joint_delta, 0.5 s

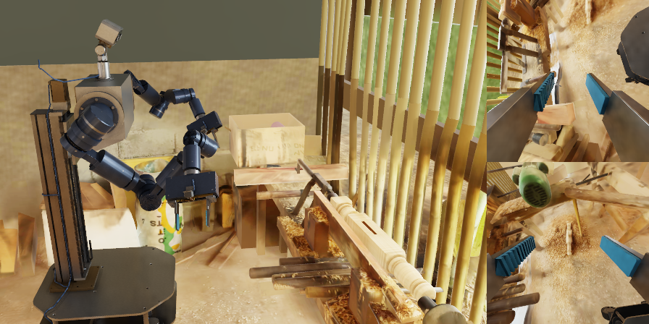R joints 134 -107 88 95 -78 -121 -117, 397 -609 267, -2 -75 -66, -97 18 -17, 88. L joints -122 -44 148 -129 -47 58 41, 502 236 228, 32 -59 -74, -85 16 -50, 43. Torso joints 552. Base. Head 0 30. Camera 413 -1844 914, 10 93 -34, 99 -11 0

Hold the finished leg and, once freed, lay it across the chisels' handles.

R500500500500500500500499 L500500500500500500500499 B525494509
